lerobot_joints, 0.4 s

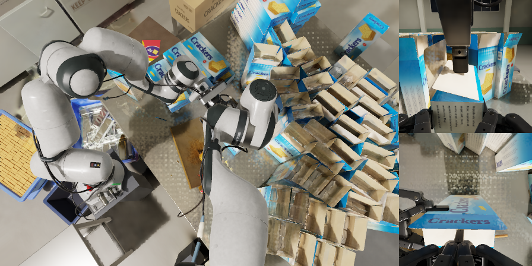R joints 23 20 13 -96 -4 116 36, 541 60 268, 0 0 -100, 0 -100 0, 0. L joints 47 36 -46 -122 -64 115 141, 543 90 217, 0 -98 -17, -100 0 -1, 57. Camera 257 -41 1173, 16 20 -97, 77 -63 0
{"right_j1.pos": 22.9, "right_j2.pos": 20.2, "right_j3.pos": 12.6, "right_j4.pos": -96.1, "right_j5.pos": -4.5, "right_j6.pos": 115.5, "right_j7.pos": 35.9, "right_grip.pos": 1, "left_j1.pos": 47.0, "left_j2.pos": 36.0, "left_j3.pos": -46.0, "left_j4.pos": -121.6, "left_j5.pos": -63.7, "left_j6.pos": 115.2, "left_j7.pos": 141.4, "left_grip.pos": 64}

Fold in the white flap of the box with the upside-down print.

{"right_j1.pos": 22.9, "right_j2.pos": 21.1, "right_j3.pos": 12.6, "right_j4.pos": -96.5, "right_j5.pos": -4.7, "right_j6.pos": 116.9, "right_j7.pos": 35.8, "right_grip.pos": 0, "left_j1.pos": 46.9, "left_j2.pos": 36.0, "left_j3.pos": -45.9, "left_j4.pos": -121.5, "left_j5.pos": -63.7, "left_j6.pos": 115.2, "left_j7.pos": 141.4, "left_grip.pos": 64}
